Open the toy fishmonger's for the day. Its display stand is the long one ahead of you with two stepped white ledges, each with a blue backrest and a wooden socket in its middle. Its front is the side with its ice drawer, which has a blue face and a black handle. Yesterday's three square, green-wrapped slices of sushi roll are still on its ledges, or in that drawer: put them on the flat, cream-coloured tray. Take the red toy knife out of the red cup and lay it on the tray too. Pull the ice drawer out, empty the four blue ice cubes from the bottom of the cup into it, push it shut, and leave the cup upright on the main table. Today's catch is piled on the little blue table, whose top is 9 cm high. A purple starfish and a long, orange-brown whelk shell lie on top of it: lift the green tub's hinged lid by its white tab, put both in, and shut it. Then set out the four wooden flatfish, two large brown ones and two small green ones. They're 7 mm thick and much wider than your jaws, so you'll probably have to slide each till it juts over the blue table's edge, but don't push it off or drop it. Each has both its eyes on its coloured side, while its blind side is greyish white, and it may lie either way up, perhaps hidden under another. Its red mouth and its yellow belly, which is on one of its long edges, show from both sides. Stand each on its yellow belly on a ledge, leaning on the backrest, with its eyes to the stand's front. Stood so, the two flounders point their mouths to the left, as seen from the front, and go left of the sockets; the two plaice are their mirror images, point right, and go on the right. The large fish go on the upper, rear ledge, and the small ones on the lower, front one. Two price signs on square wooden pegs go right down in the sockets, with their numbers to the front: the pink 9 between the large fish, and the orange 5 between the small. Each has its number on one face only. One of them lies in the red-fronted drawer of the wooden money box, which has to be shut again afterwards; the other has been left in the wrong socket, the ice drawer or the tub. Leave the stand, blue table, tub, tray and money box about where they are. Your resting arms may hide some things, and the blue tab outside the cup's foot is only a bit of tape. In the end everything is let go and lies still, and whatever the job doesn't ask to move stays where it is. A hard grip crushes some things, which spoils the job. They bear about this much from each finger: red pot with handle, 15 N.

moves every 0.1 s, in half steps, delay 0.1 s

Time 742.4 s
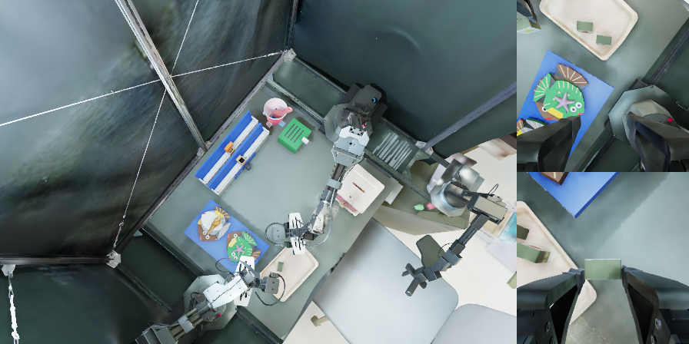C577 R523858264455589493509497400037 L486821228502600501513499599052

R519488444498486507490 L502504499
R521492443499486506490 L502504499
R516492439498488507490 L502504499
R517496438499488508490 L502504499
R517490451498490507490 L500506497
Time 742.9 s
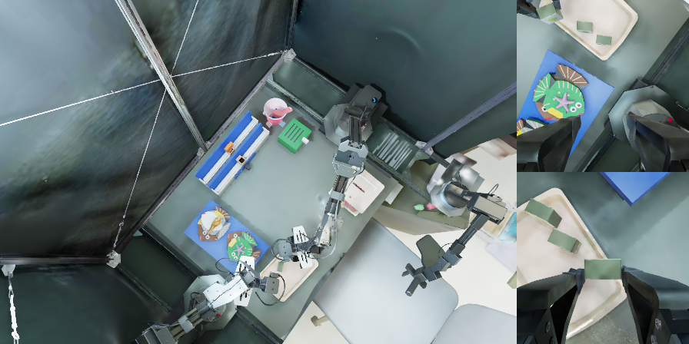C577 R528860250453587489520498402037 L486821228501600501513499599052

R512500470498494504490
R502508486
R496512495500498503490
R499508496
R500508500
